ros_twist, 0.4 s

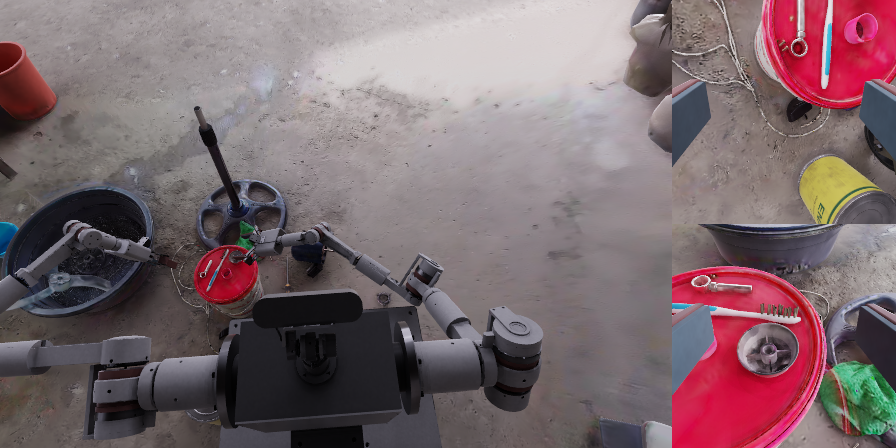R 507 287 321, 21 84 -49, 97 -24 0, 76. L 421 498 396, 11 -32 -94, -31 -91 28, 77. Camera -132 -42 1502, 51 -1 -86, -6 -100 -2

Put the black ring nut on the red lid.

right_twist: {linear: {x: 0.005, y: -0.020, z: -0.013}, angular: {x: 0.01, y: -0.01, z: -0.01}}
right_gripper: {position: 0.078}
left_twist: {linear: {x: 0.000, y: 0.000, z: 0.000}, angular: {x: 0.00, y: 0.00, z: 0.00}}
left_gripper: {position: 0.078}
